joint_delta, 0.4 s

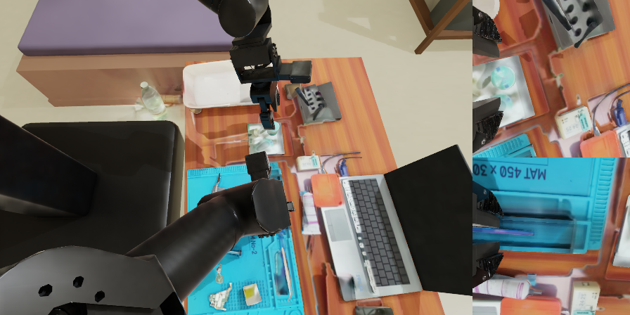R joints -44 -10 92 -42 -1 21 20, 459 -81 39, 29 17 -94, 94 9 31, 19. L joints -34 27 -53 -63 60 45 17, 466 197 90, 33 -9 -94, -25 -97 0, 52. Camera 335 -202 714, 1 39 -92, 100 -3 0

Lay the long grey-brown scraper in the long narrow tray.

R495424489299479637520501 L500500500500500500500501
